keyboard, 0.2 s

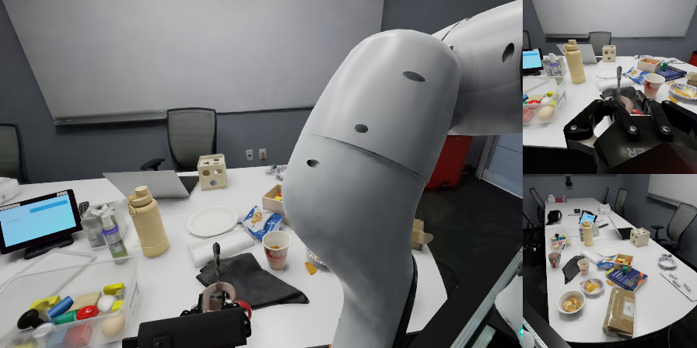R -128 429 351, -15 21 97, 99 4 15, 39. Camera 630, -3 42 91, 100 7 0

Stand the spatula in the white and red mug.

> a1 r4 w9 k5 l1
